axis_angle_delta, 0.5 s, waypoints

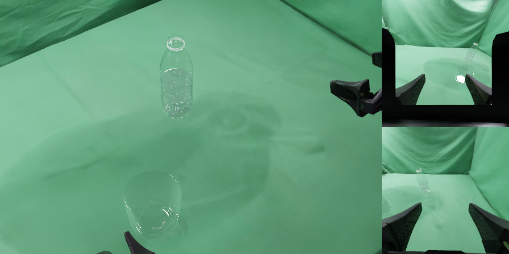R 228 -265 176, 93 13 -35, 13 -99 -4, 100. L 180 245 164, 93 -26 -25, -24 -96 12, 100. Camera -192 350 810, 56 -38 -74, -56 -83 0

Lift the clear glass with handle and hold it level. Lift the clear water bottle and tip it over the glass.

right position: 6.9 4.6 1.6; rotation: -0.14 -0.42 0.90 8.1
left position: 1.8 -5.6 2.8; rotation: -0.78 0.15 -0.61 15.6
